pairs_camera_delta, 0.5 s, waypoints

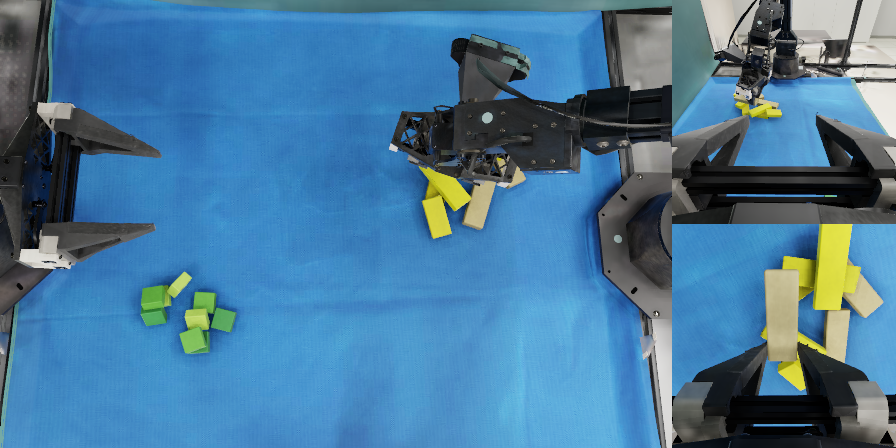R 146 -86 771, 7 4 100, 94 33 -7, 28. L -183 -34 542, 99 3 12, 0 97 -24, 68. Camera 801, 2 -23 -97

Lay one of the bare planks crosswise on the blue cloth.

R: position x=-72 y=+104 z=-31 rotation rx=+0.5 ry=-9.5 rz=-35.6 grip=-13 | L: position x=+0 y=+0 z=+0 rotation rx=+0.0 ry=+0.1 rz=+0.0
